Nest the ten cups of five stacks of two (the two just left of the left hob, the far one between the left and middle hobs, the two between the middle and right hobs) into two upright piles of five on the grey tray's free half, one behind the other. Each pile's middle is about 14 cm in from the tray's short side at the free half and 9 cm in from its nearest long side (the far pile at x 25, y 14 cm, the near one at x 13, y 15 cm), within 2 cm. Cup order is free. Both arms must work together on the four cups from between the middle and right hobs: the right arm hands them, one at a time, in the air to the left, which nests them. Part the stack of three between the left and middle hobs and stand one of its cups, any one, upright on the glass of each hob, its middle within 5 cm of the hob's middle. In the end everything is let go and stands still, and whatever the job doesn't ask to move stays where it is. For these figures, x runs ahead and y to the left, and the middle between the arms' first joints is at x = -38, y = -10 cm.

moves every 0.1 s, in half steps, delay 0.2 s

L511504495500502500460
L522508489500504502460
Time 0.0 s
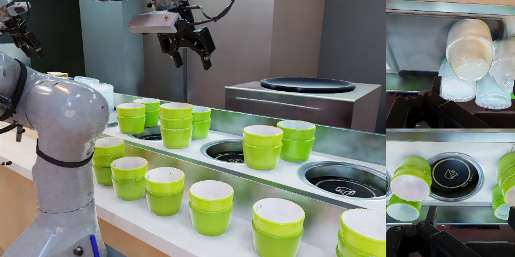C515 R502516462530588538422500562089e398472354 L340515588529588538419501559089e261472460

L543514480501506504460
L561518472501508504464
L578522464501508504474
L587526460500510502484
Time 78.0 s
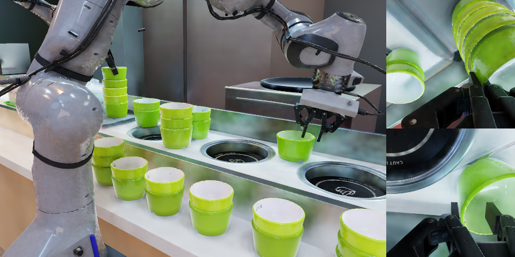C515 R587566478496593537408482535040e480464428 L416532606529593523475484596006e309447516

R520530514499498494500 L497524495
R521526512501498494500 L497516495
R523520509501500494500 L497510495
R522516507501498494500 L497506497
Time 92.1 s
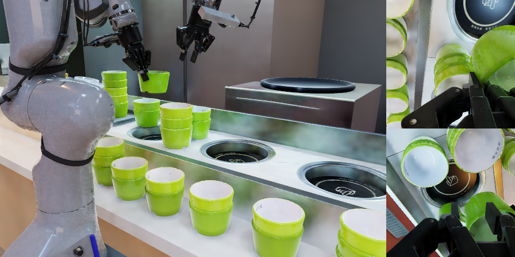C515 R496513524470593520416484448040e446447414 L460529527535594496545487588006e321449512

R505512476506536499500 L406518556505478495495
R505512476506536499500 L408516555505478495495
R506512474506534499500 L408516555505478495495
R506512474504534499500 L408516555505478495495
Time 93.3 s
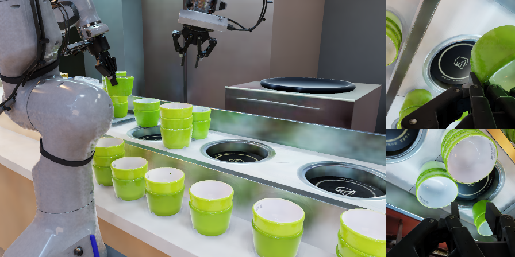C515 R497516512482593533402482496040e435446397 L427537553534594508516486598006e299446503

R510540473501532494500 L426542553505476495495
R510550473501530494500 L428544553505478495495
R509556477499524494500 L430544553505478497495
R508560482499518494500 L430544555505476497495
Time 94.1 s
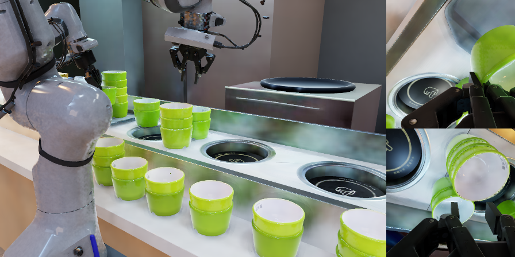C515 R497529506491593536404482521040e430446391 L408550570532594515493487599006e296446501

R508534500501506496500 L460526533508486498495
R509534502501506496500 L461528535508486498495
R507528505501504496500 L469522527508490498495
R508524506 L473520526506490499495
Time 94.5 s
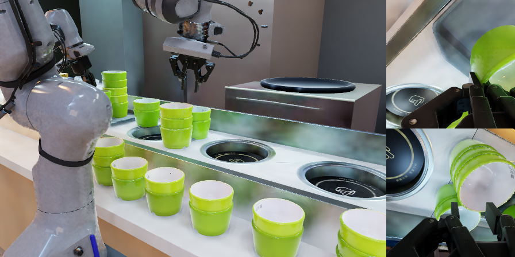C515 R498535505493593536404483524040e430446391 L402554575531593517485487598006e296446501

R508522508 L479518523506492499495
R510522508503504497500 L479518523506492499495
R510522508 L481518523506492501495
R508522508 L480518521506494501495
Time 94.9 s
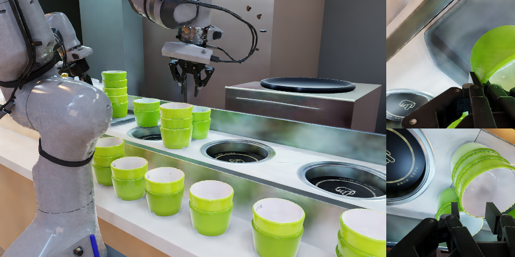C515 R497538504494593536405484525040e430446391 L399556578530593519480487597006e297446502

R508520510 L482516520508494500495
R508520510 L484516518508494498495
R509518512 L483514516508494498495
R509514512 L486512511506496499495
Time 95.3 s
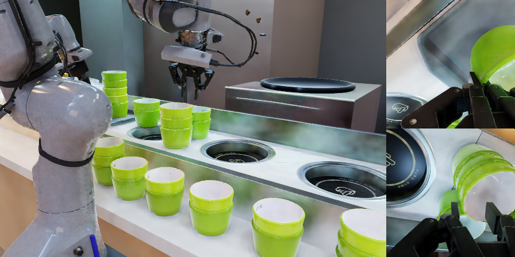C515 R498540504494593536405484526040e430446392 L397558581529594520477487596006e298446502

R507512513 L490508508506498499495
R507510515 L493506506506500499495
R507508515 L493504506506500499495
R507508515 L495504505506500499495
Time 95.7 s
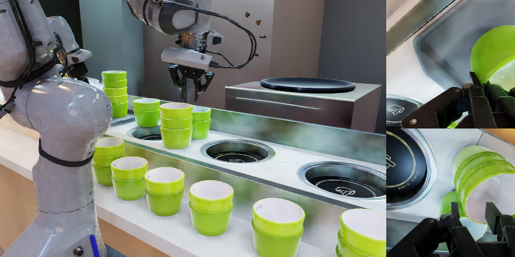C515 R498541503495593536405484527040e430446392 L396559582529593521475487596006e298446503

R507508511 L495504505506500499495
R508506506 L495506503
R507502503 L494504501
R506498501 L496502501
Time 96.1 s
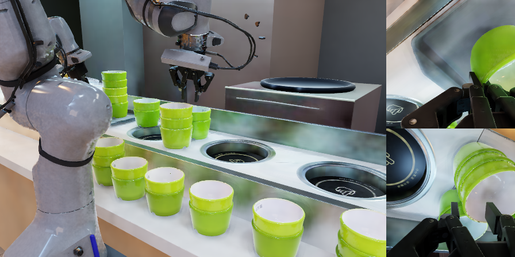C515 R498542505495593537405484527040e430446393 L396559582529593522475485596006e298446503

R502496500
R500494502
R500494502
R500496502
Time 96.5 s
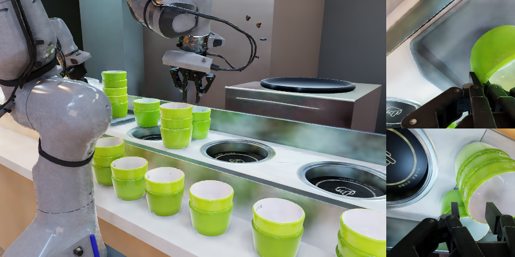C515 R499543505495593537405485526040e431446394 L395560582530593523475484595006e298446503

hold
hold
hold
hold
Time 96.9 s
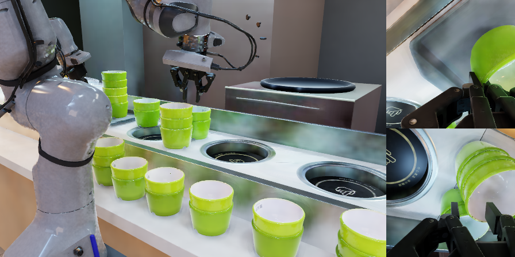C515 R499542505496593537405485526040e431446394 L395560583530593523475484595006e298446503

R497518507 L500514500
R497532513 L500526500
R498544517498502500500 L500536500502500500495
R499540515 L502534500
R499538513 L502534500
R499534513 L504532501
R496528511 L504530501
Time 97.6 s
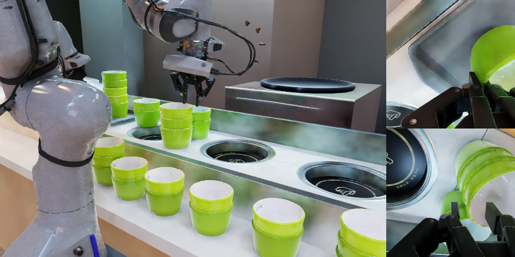C515 R499546507495593537405485527040e432446397 L395563583530592524474483595006e299446504

R494528512 L506528499
R494526512 L506526499
R494526510 L506526499
R494526510 L504524499
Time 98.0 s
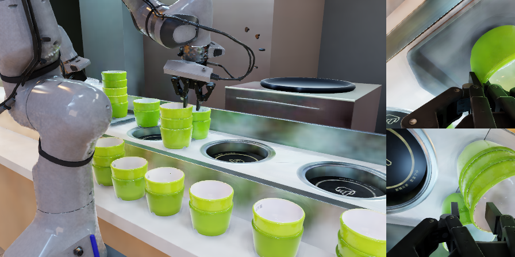C515 R499550508495593536405484527040e434446399 L395566583530592524474483595006e301446506

R494522508 L504522499
R493516506 L504516499
R495512503 L504512499
R494508501 L504510499
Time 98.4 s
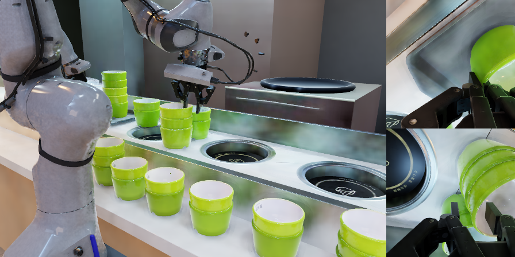C515 R499552510495593536405484527040e436446401 L395569583530592524474483595006e303446508

R494506501 L504508499
R494506499 L504508499
R495506497 L503508497
R499504496 L504506499
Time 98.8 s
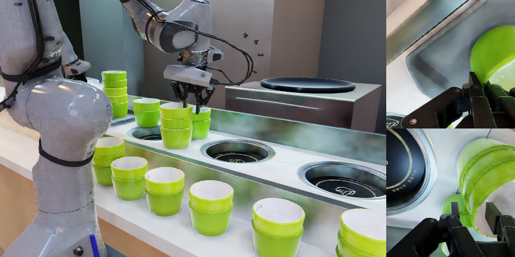C515 R499553510495593537405485527040e436446401 L395569583530592524474483595006e303446508

L504502499
hold
hold
hold
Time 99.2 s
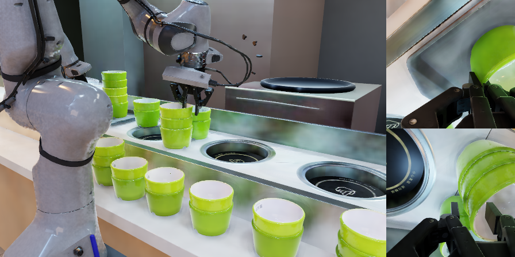C515 R498554510496593537405485527040e436446401 L395570583530592524475483595006e304446509

hold
hold
hold
R498498500500500500460 L500498500502500500534
R498500500500500500460 L498498500502500500534
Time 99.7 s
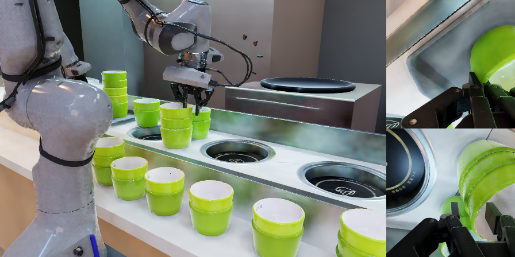C515 R498554510496593537405485527040e436446401 L395570583530592524475483595006e304446509

R498500500500500500464 L493484495500500500532
R500500500500500500474 L485470489500500500522
R500500500500500500484 L481442480500500500513
R500500500500500500494 L475420471
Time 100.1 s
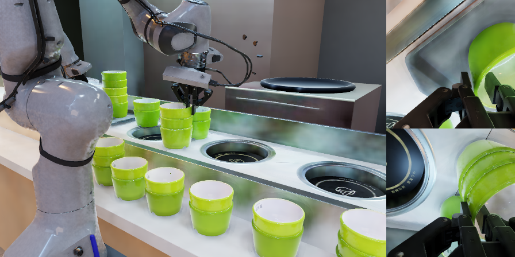C515 R498554510496593537405485527011e436446401 L396569583530592525475483595032e303446508

R500500500500500500495 L475430471
R500480498500500500495 L496440466
R500462498 L518454461496496501500
R500432498 L538472461494496501500
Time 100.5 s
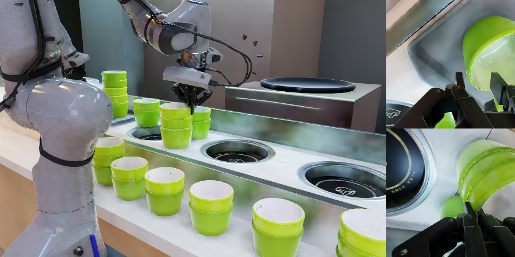C515 R498554510496593537405485527005e436446401 L395560582531591526474481595040e298446502

R500406498 L551484464495496503500
R501416496 L538494477497496503500
R514412489 L541500483497496505500
R527414482494506501495 L544504488495494505500
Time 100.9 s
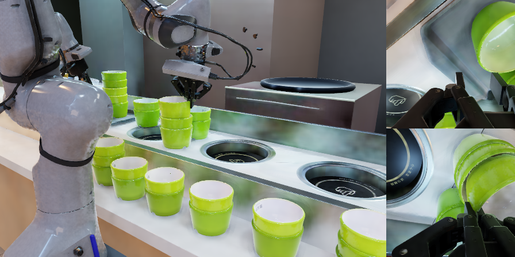C515 R498547511495592538405484526005e434446399 L400554578531591527473481594040e296446498

R527432482494506501495 L537506492495496505500
R550452477494508501495 L545504490495496505500
R567472471494510501495 L551504489495496505500
R585490467492512502495 L561502486497494505500
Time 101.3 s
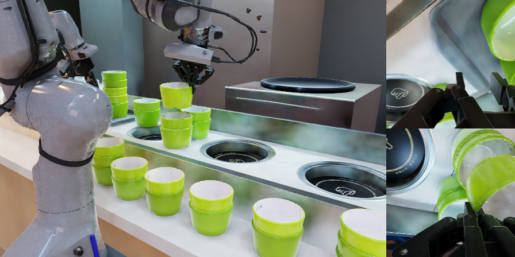C515 R500536510496592540405484526005e432446395 L406553576530591528471481594040e299446499

R593500467492510500495 L566502485497494505500
R598506470492508500495 L568502485495494505500
R598510472492508500495 L569502487495494503500
R601514473492508502495 L569502489495494503500
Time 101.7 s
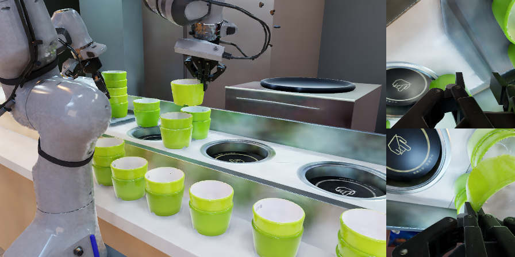C515 R510534505498592540407484532005e433446395 L415552573529591529469481593040e304446502

R601518475492506502495 L569504489495494505500
R597530476492506502495 L569504487495494505500
R590542480494506501495 L571504486497494505500
R580556484494506501495 L571504486497494505500
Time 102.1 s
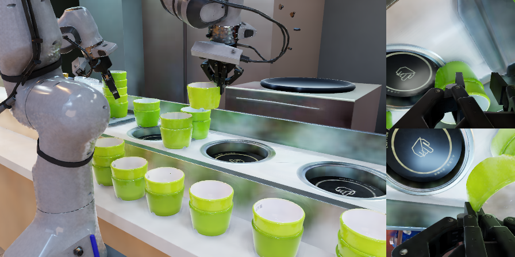C515 R523536501500592540408484536005e438446399 L425551571529591529466481592040e309446507

R574566490496504501495 L571506488497494505500
R569572495498504500495 L571508488495492505500
R567576497498504500495 L573508488495492505500
R563572498498506498495 L571510486495494505500
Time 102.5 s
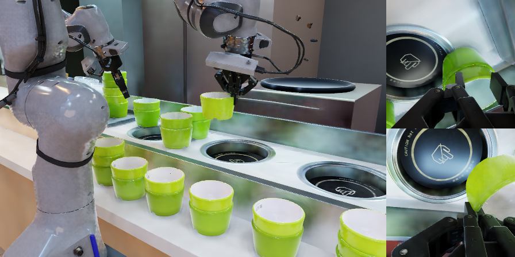C515 R533544497500593538409484539005e444446404 L435549569527591531463480591040e315447512

R559564499 L564512486495496505500
R551552501 L554514484495496505500
R542532503 L536514488497498505500
R537526502 L530514489
